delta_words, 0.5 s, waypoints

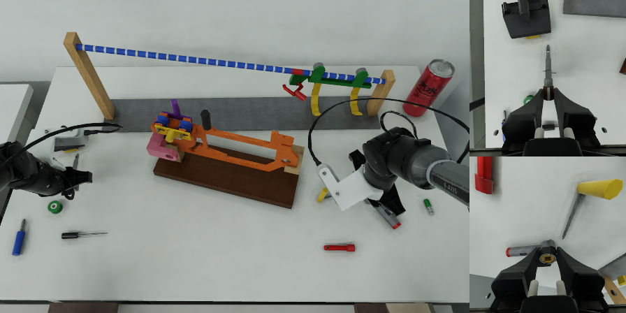R 276 668 296, 21 97 12, -43 -2 90, 30. L -356 652 311, -3 95 30, 100 1 7, 18. Camera 705, -1 87 50, 100 1 0

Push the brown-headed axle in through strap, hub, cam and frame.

R down 1 near 1 cw 1 tipright 1 open 12 L left 1 near 1 tipaway 0 close 14
